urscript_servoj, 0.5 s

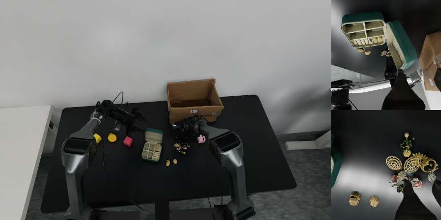R joints 21 126 -78 5 48 1, 360 -142 38, -6 6 -100, 27 -96 -7, 34. L joints -7 127 -94 -49 67 -59, 417 77 155, -5 -70 -71, 96 -24 17, 46. Camera -80 -5 1050, 55 -4 -83, -5 -100 1
servoj([0.3651, 2.1904, -1.3699, 0.0926, 0.8393, 0.0239]) # right
rq_move(168) # right
servoj([-0.1196, 2.2145, -1.6466, -0.8592, 1.1721, -1.0237]) # left
rq_move(137) # left

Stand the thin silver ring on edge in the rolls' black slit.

servoj([0.3771, 2.2161, -1.3503, 0.0797, 0.7916, 0.0232]) # right
rq_move(172) # right
rq_move(139) # left
